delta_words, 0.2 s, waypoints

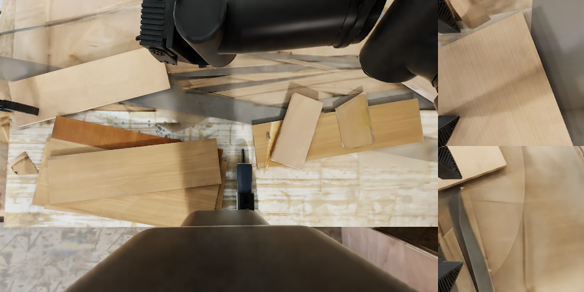R -105 487 296, -4 96 29, 98 9 -17, 103. L -689 576 152, 10 99 -2, 99 -10 -13, 103. Camera 561, 2 100 5, 100 -2 0

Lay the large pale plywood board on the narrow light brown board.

R right 2 down 3 away 3 tipnear 1 cw 1 close 1 L right 15 down 1 away 7 tipaway 1 cw 1 tipright 2 close 1
